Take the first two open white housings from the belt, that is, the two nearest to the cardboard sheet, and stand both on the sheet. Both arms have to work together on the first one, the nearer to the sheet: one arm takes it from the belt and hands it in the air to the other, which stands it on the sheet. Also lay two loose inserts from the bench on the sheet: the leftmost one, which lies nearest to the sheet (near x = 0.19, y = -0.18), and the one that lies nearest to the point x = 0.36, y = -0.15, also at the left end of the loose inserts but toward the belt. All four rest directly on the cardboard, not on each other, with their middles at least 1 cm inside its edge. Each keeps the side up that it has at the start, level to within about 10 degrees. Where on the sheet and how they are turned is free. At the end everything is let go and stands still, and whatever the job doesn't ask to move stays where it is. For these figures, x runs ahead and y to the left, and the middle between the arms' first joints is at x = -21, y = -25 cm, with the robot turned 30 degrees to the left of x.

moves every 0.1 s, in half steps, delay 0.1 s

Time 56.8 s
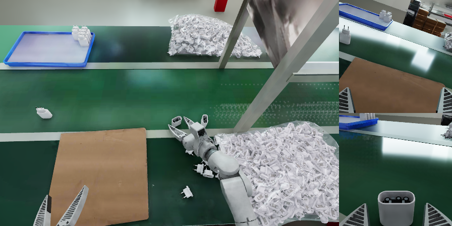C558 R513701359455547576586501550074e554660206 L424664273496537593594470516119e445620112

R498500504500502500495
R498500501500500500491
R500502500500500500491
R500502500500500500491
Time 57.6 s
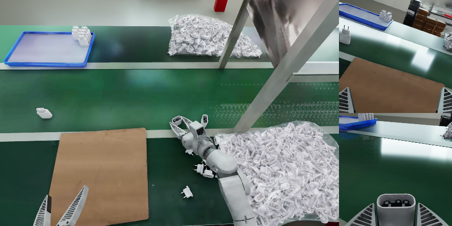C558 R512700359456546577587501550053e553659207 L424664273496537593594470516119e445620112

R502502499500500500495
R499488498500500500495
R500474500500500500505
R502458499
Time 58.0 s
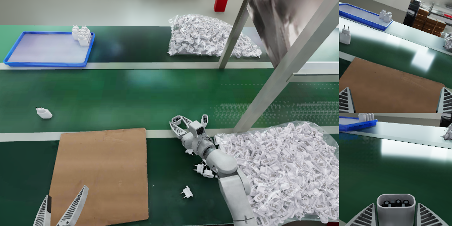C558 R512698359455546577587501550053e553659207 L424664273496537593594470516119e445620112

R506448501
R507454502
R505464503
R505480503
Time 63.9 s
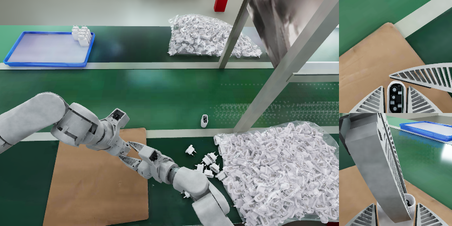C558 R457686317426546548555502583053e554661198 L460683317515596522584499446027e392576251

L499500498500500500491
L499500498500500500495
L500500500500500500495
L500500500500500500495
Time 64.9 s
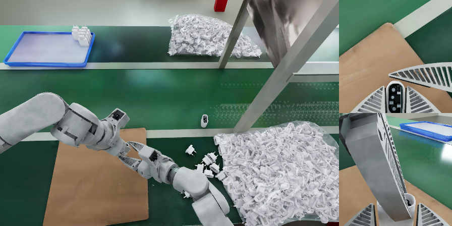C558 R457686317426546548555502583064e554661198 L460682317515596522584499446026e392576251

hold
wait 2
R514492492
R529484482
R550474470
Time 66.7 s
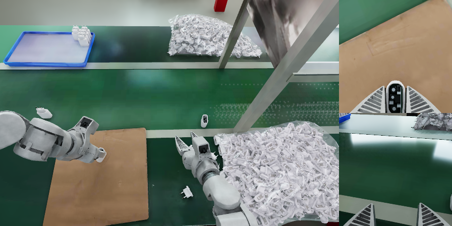C558 R525685336484558580598502517057e537661190 L435690313510596526592501462026e378575238

R609504557494546499500 L506536488
R587508551494538499495 L507520492
R567508549496530501495 L507512492
R535510541498516501500 L506508495
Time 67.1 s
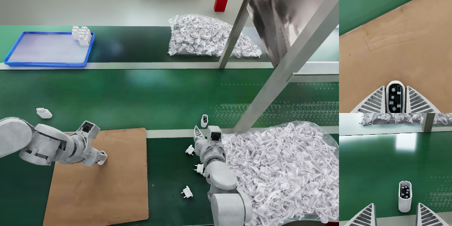C558 R544688345508561579599501490052e527658199 L434694313510596525592501462026e378577238

R513508536 L508506494
R508506519 L508506494
R507500509 L508506494
R504496505 L507500499
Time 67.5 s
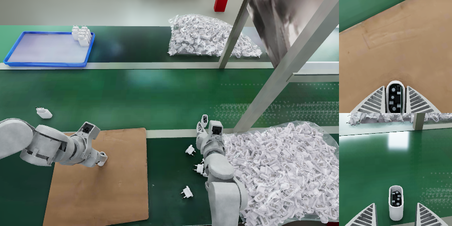C558 R546689349509561578599501488052e525656203 L435695312510596525593500462026e379577238

R504496505
R505496503
R505498503
hold
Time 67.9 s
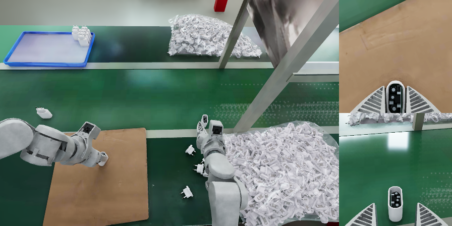C558 R546689350509561579599501487052e525656203 L435695312511596525592499462026e379576239

hold
hold
hold
R500516516 L500500500500500500525
R500534528500496500500 L500500500500500500525
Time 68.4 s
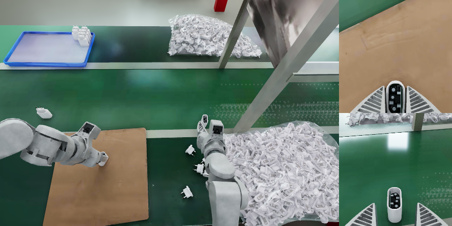C558 R546690351509561579599501487052e525656205 L435695312511596525592499462034e379576239

R501540540 L500500500500500500516
R506538543
R503526536
R503518526e519500518
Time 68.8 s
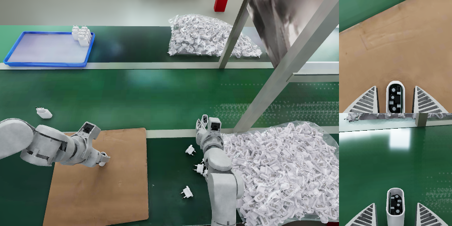C558 R547698358508561579599501489052e527656208 L435695312511596525592499462049e379576239

R501508514500500500494e517502509
R504500505500500497494
R494498502502498499488
R493498501500498500488
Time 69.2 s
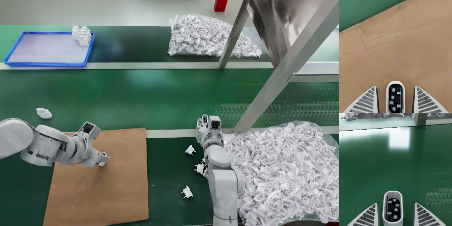C558 R548698360508561579599501489041e529656210 L435695312511596525592499462049e379576239

R493502498500498500488
R493502498500498500488
R494500499500500500488
R497502500500500500488
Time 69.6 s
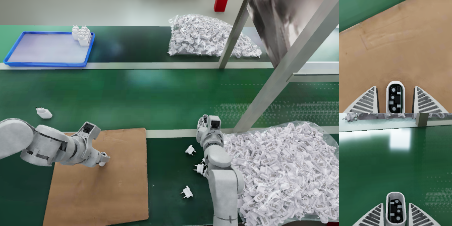C558 R547698360508561579599501489030e530656210 L435695312511596525592499462049e379576239

R499500498500500500494
R499500498500500500494
R499488498500500500494 L499482498
R500474500500500500504 L498466497
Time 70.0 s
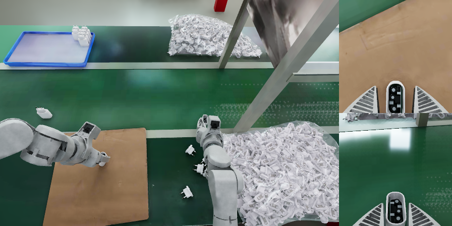C558 R547698360508561579599501489030e529656210 L436694312511596525592499462049e378575238

R500458500 L484438490
R500444503 L473416486
R501450504 L456422486
R504462505 L445438485
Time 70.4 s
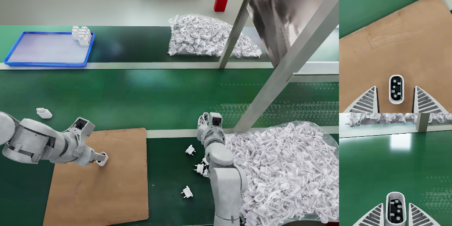C558 R547690360507561579599502490030e529655212 L432681309511596525592499462049e376570234

R502480503 L453460486
R502490503 L467472488
R503496500 L484486492
R504496502 L493494495e500488497
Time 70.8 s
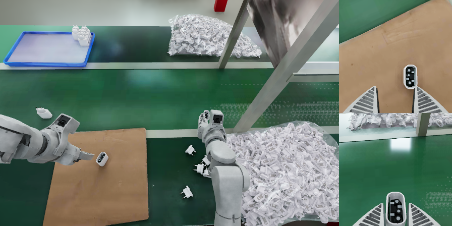C558 R547688360507561579599502490030e529655213 L425675307511596525592500462049e373567228

R504496502 Le503488500
R501496502 L498492507
L499496506
Re510502503
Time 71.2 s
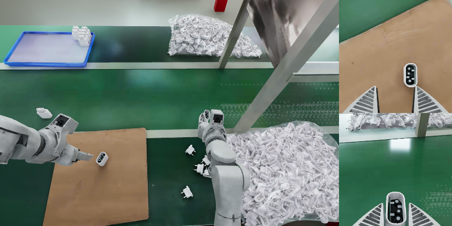C558 R547687360508561579599501489030e529655213 L425674307511596525592499462049e373566228

Re510502503
hold
hold
hold
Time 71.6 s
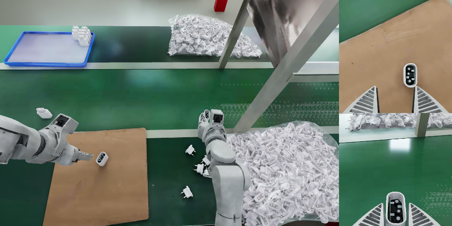C558 R547687360508561579599501489030e530655213 L425675307511596525592499462049e373566228

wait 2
R482500494500494500500
R467500488500490500500
R436506474498480501500
R413508464497474500500
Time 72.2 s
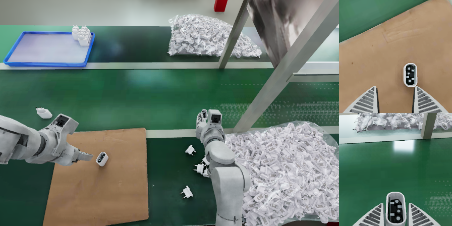C558 R540686358502560580600502497030e532656211 L425675307511596525592499462049e373566228

R400508457499468498500
R391508453500466500500
R392510451499466498500
R390510452497466500500
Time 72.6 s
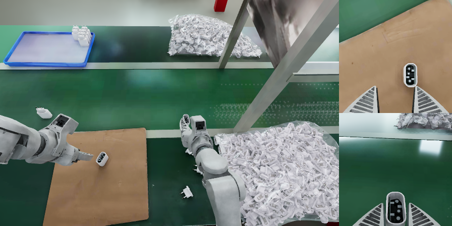C558 R517686350483560578598501520030e537659206 L425675307511596525592499462049e373566228

R391508453497464500500
R390508455499464498500
R390504457502466499500
R389498460502466499500
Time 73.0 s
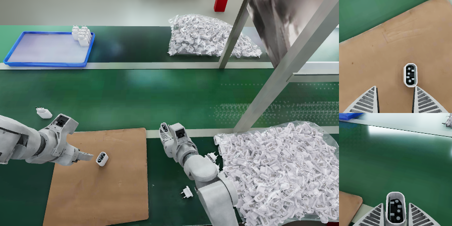C558 R493688340464561570590501545030e542660206 L425675307511596525592499462049e373566228

R389496460500466500500
R390496462500466500500
R404504469501470502500
R419512475501474502500
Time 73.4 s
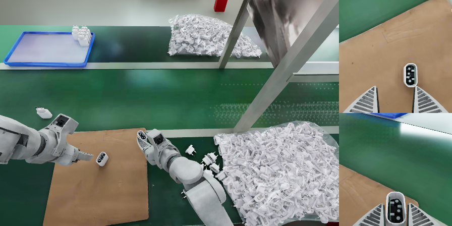C558 R470688332448561560576502565030e545659208 L425675307511596525592499462049e373566228

R457530488502486499500
R487540500
R501538502
R503534498
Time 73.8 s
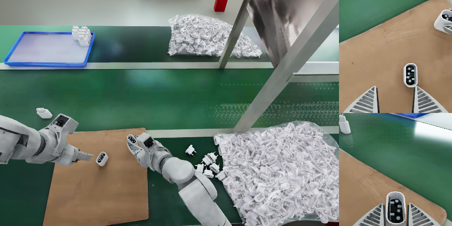C558 R464693330445561557572501569030e547659209 L425675307511596525592499462049e373566228

R503520498500500500523e510500497
R502512499500500500523e508500501
R502506499498500501515
hold
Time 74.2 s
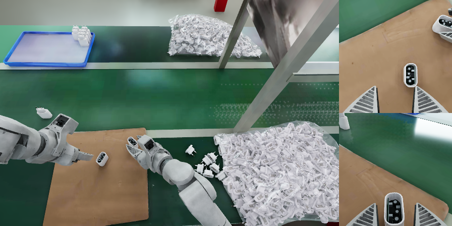C558 R464695330444561557572501569051e548659208 L425675307511596525592499462049e373566228

hold
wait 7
R507482492
R513464487
R541452475498498497500
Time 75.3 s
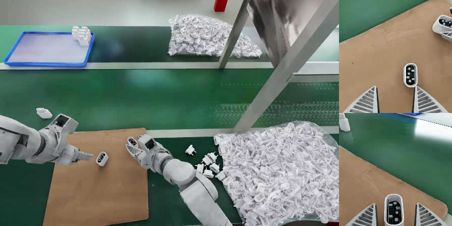C558 R465692329444560557572502569051e550659208 L425675307511596525592499462049e373566228

R565446466
R602472470497496492500
R623504471494494492500
R639520476493494491506
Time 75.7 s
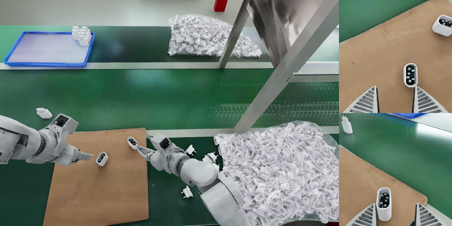C558 R483685324444563553570502571051e562658208 L425675307511596525592499462049e373566228

R637524473494494489506
R635522474494494489506
R634522473493494491500
R635524474493494491505
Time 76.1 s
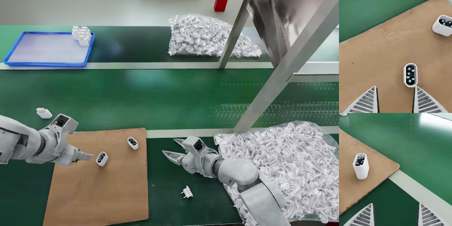C558 R510687320445568549567501574058e581652204 L425675307511596525592499462049e373566228

R634526473493494491500e590448469
R615528478493494491500e574452474
R599530483493496491500
R549530494495498494500
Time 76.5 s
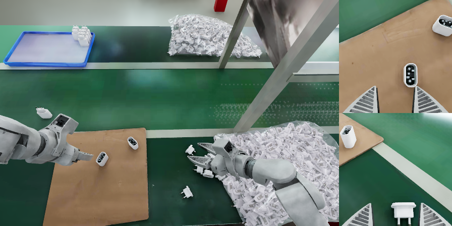C558 R533690317447573544564501576061e594644200 L425675307511596525592499462049e373566228

R509532505
R492522506
R498506507
hold
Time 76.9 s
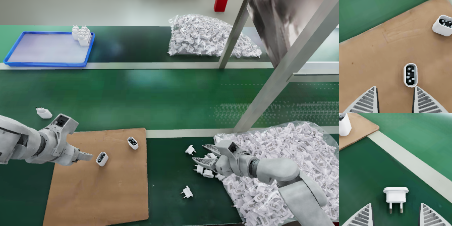C558 R534694317448574543564501577061e596643200 L425675307511596525592499462049e373566228

hold
hold
hold
hold
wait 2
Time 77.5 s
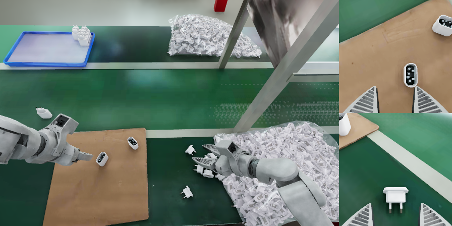C558 R534695317448574543564501577061e595644200 L425675307511596525592499462049e373566228

hold
R489510509
R480520516
R479522522
R479522525
R482518519
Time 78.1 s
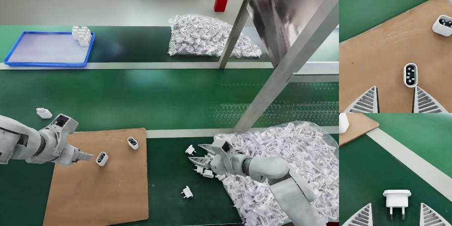C558 R530700320448574542564501577061e593645202 L425675307511596525592499462049e373566228

R488512514
R496506508501500502460
R498500504501500502460
R500500500500500500460
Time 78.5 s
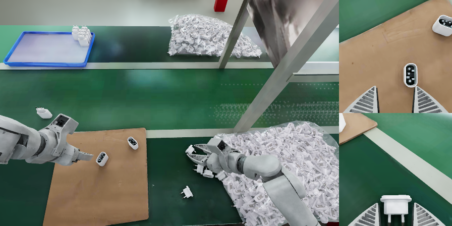C558 R528702322448574543564501577032e591646204 L425675307511596525592499462049e373566228

R502500499500500500469
R502500499500500500469
R502500499500500500469
R502480499
R502460499
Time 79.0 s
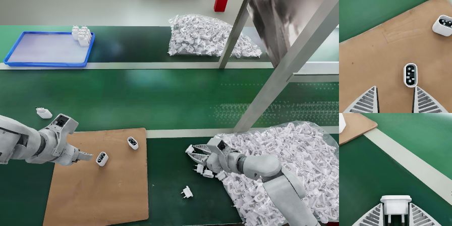C558 R528701322448574543564501577032e591646204 L425675307511596525592499462049e373566228

R500454500
R500456503
R501472502
R501486502
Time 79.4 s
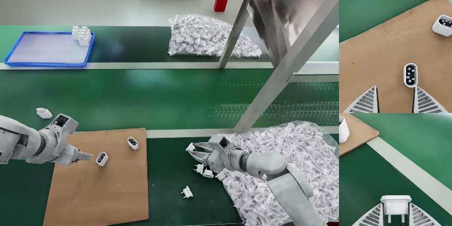C558 R528694322448574543564501577032e592645205 L425675307511596525592499462049e373566228

R500494500
R501494502
R501494502
R501496502
hold
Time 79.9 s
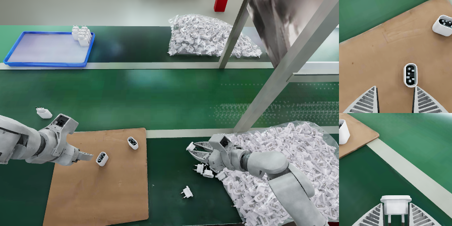C558 R528693322448574543564501577032e592644206 L425675307511596525592499462049e373566228

hold
R483498495500496500490
R466498489500492500490
R429500475498482501490
R404500469500476500490
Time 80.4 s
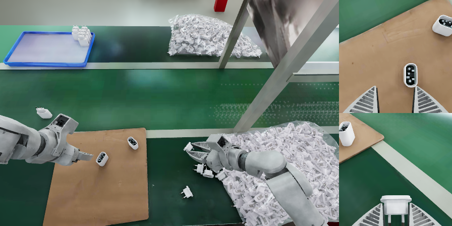C558 R521693319445574539559502581032e591644208 L425675307511596525592499462049e373566228

R388494469502472499490
R378490469503470500490
R377488470503472500490
R374486470503472500490
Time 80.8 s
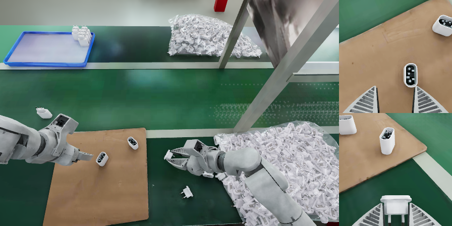C558 R498694311439574527542502591032e587645215 L425675307511596525592499462049e373566228

R374486470503470500490
R377486470503470500490
R389492476503474500490
R400498480502476503490
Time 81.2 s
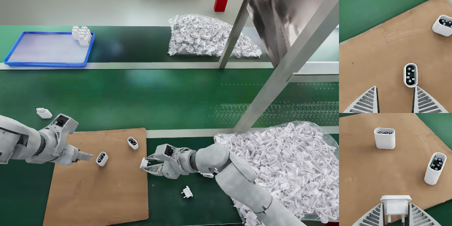C558 R474693303435575514523502597032e579646224 L425675307511596525592499462049e373566228

R440520492501486502490
R474538500
R493538501
R496532495
